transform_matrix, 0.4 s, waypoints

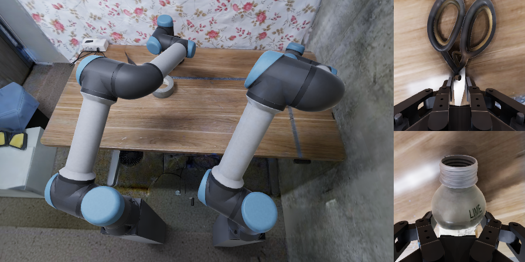R 583 -415 35, -37 18 -91, -43 -90 0, 63. L 833 133 24, 0 0 -100, -23 -97 0, 18. Camera -124 -50 947, 49 1 -87, 4 -100 1
right matrix: 0.819 -0.434 -0.374 0.583 -0.396 -0.901 0.178 -0.415 -0.415 0.002 -0.910 0.035; gripper: 0.063
left matrix: 0.972 -0.234 -0.001 0.833 -0.234 -0.972 0.000 0.133 -0.001 0.000 -1.000 0.024; gripper: 0.018

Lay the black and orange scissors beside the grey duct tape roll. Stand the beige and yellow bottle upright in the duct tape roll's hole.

right matrix: 0.821 -0.434 -0.371 0.586 -0.395 -0.901 0.181 -0.415 -0.413 -0.002 -0.911 0.037; gripper: 0.023
left matrix: 0.972 -0.234 -0.002 0.833 -0.234 -0.972 0.000 0.133 -0.002 0.000 -1.000 0.032; gripper: 0.000
